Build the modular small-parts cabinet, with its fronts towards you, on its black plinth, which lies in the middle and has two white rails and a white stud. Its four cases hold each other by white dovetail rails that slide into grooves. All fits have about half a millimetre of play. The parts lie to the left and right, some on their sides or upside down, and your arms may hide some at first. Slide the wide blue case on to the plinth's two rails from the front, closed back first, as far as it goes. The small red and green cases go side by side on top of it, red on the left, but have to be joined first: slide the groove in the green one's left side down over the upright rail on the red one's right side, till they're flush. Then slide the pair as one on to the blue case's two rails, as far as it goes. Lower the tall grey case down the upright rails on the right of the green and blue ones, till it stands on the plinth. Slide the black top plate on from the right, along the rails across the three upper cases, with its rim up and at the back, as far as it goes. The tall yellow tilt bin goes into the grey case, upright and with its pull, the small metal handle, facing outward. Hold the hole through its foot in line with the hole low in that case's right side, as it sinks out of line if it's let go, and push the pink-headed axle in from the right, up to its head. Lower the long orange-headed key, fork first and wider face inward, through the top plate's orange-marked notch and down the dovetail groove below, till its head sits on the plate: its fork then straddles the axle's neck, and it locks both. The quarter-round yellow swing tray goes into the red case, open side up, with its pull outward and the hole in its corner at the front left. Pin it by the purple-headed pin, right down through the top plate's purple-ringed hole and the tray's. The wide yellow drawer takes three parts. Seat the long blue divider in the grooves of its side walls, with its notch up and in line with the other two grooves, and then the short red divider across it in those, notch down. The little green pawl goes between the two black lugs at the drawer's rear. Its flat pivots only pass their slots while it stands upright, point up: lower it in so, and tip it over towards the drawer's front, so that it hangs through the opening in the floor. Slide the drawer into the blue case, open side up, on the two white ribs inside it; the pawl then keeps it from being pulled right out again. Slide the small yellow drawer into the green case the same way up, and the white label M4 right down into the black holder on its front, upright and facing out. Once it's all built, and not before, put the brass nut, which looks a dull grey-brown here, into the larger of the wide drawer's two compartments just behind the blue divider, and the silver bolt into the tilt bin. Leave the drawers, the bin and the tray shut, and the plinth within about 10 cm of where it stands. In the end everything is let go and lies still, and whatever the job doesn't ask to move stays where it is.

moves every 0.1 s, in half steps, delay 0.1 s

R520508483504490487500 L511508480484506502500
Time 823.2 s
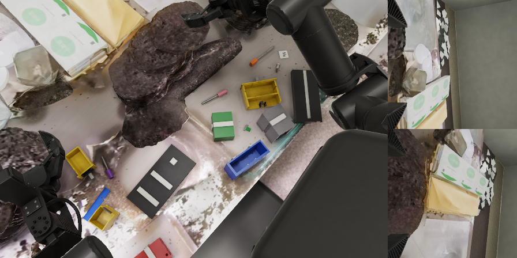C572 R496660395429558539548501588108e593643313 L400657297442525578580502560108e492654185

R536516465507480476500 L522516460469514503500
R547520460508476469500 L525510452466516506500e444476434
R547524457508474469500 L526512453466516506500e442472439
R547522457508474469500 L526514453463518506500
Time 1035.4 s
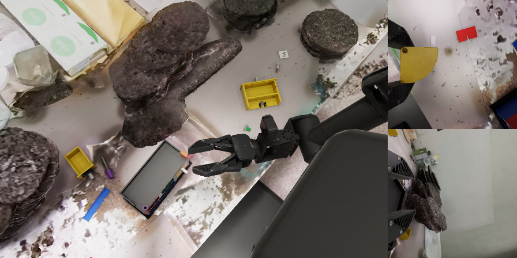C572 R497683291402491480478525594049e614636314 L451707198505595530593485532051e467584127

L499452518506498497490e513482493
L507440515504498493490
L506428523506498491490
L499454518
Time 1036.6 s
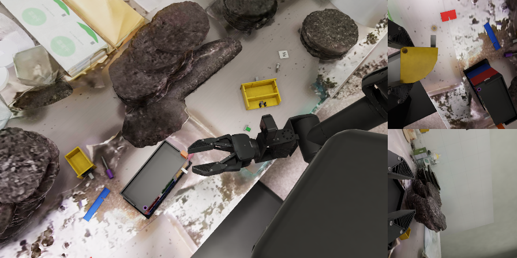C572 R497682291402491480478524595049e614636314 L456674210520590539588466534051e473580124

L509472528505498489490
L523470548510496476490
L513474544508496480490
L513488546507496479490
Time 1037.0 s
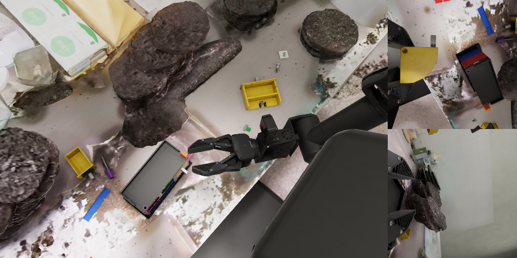C572 R497682291402491480478524595049e614636314 L460669217531584544582453534051e468580127

L524496559508496472490
L516502541507498479490
L519502541505498477490
L526500556507496470490
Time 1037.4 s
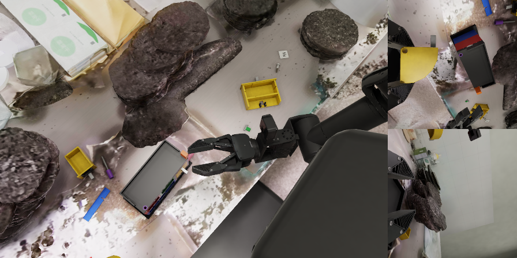C572 R497682291402491480478524595049e614636314 L465668227544576549571438533051e460582132

L520500542505498480490
L519502538504498479490
L528500555508498469490
L519502541505500477490
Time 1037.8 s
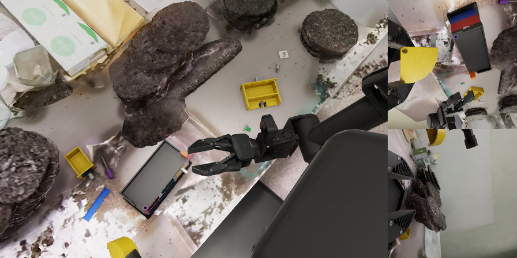C572 R497682291402491480478524595049e614636314 L470667238557563553557423529051e451584140

L519504538502498477490
L526498556505498469490
L520502542504500479490
L518504539504498479490
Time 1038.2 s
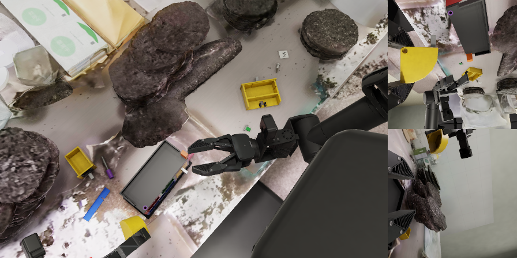C572 R497682291402491480478524595049e614636314 L475667247566551555544414527051e444588150

L525500555505498469490
L522504541502500477490
L519504541502500477490e484534546
L525500555504500470490
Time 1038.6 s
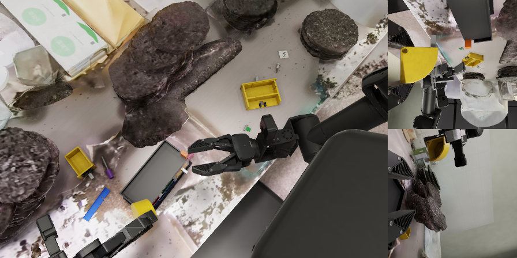C572 R497682291402491480478524595049e614636314 L479667256574536557526407525051e439593160

L522500543504502479490
L519504541502504477490
L522502555502504469490
L520506542501502479490
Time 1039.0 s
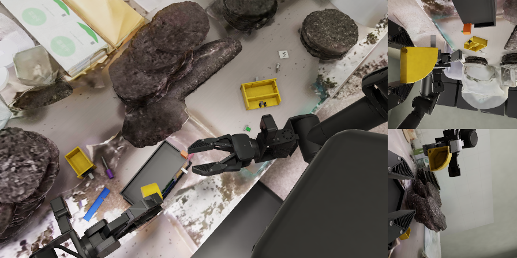C572 R497682291402491480478524595049e614636314 L485666267581518555507403522051e436601173

L518510536501502482490
L516506544501504476490
L522506543502506477490
L509508522500502489490e509528534
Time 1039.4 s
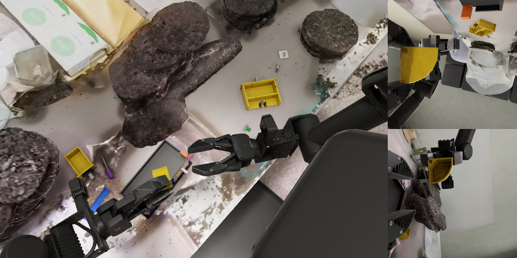C572 R497682291402491480478524595049e614636314 L489667276585505553493402520051e436608186

L506508517500500492490
L506502523503500489490
L510500524503502489490
L506502520500502492490
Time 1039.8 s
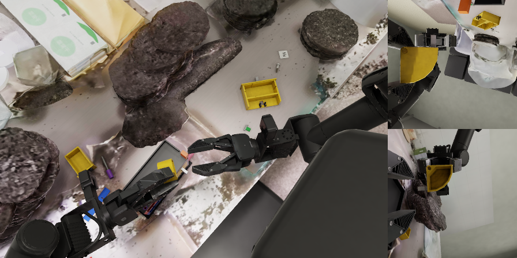C572 R497682291402491480478524595049e614636314 L491668279585498552486403520051e438613193

L504502515500502492490
L504502513501500493490
L506504511500500494490
L504504513501500493490
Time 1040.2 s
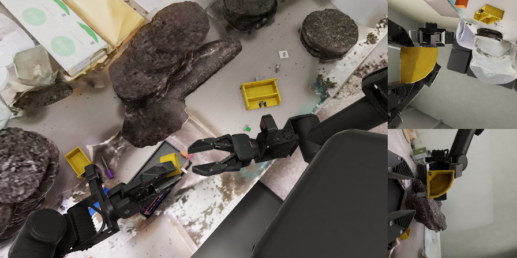C572 R497682291402491480478524595049e614636314 L492668282585494552481404520051e439615198

L504502510
L500504503
hold
hold
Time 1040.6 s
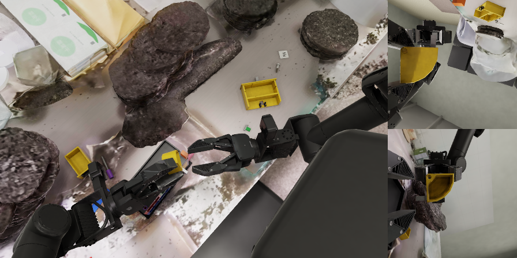C572 R497682291402491480478524595049e614636314 L493669284585492551479404519051e440616200

hold
hold
R494500500500500500480
R489500500500498500480
R479496499501498501478
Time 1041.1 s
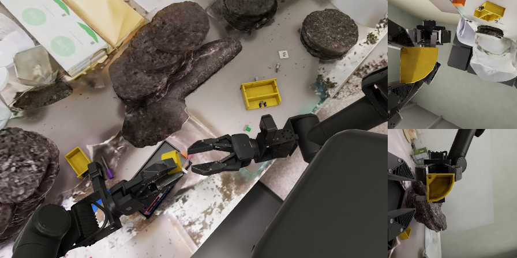C572 R496683291402491480478524594035e613636314 L493668284585492551479404519051e440616200

R472494498503498503487
R482496499500500503493
R483498500
R482500496
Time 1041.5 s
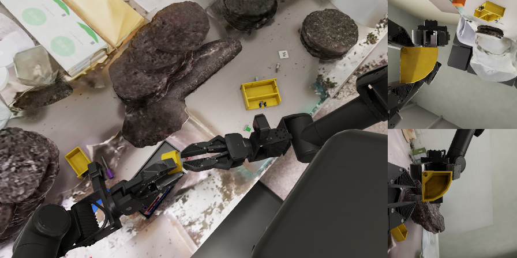C572 R492682291403490479477524594023e611637314 L493668284585492551479404519051e440616200

R480498495
R489498497
R489498497
R486498497
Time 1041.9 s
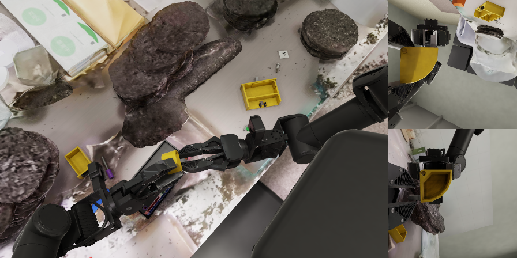C572 R490682290403490479477524594023e610638313 L493668284585492551479404519051e440616200

R484496496
R484496496
R489498497
R494498497500500500477
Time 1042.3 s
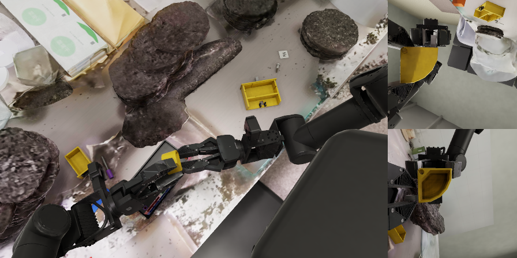C572 R487681290403490479477524595023e609638313 L493668284585492551479404520051e440616200

R499500499500500500477
R499498499500500500486
R500500500500500500493
R500500500500500500493
